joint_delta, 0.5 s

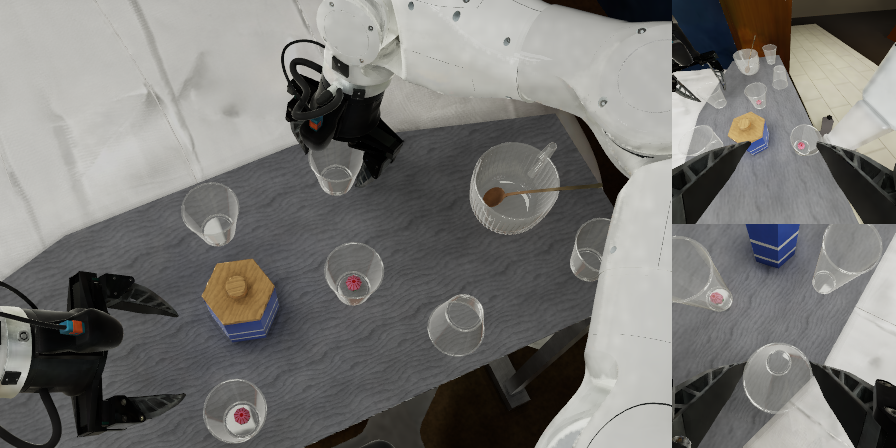R joints 8 -51 -31 -73 27 -8 67, 460 -195 53, -13 22 -97, 87 50 0, 81. L joints 39 -21 -34 -121 -37 24 -67, 284 70 161, -18 -68 -71, -96 26 -1, 81. Camera 51 -10 967, 34 -15 -93, -41 -91 0

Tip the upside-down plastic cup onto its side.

R552516513488520504556501 L502379538518525535535501
